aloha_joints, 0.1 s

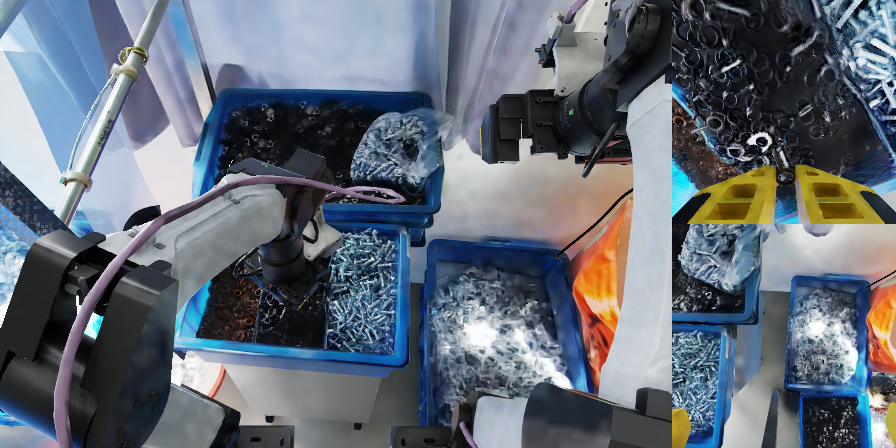R joints -13 76 98 -83 -5 -12, 272 -219 324, 48 -2 -88, 0 -100 2, 94. L joints -24 84 52 -59 0 12, 210 79 76, -1 0 -100, -59 -81 0, 10. Camera -87 9 710, 55 0 -83, 0 -100 0
[-0.417, 1.467, 0.909, -1.024, -0.002, 0.217, 0.11, -0.225, 1.331, 1.714, -1.455, -0.089, -0.212, 1.00]

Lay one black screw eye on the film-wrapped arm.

[-0.370, 1.465, 0.971, -1.114, -0.028, 0.393, 0.05, -0.225, 1.331, 1.714, -1.455, -0.089, -0.212, 1.00]
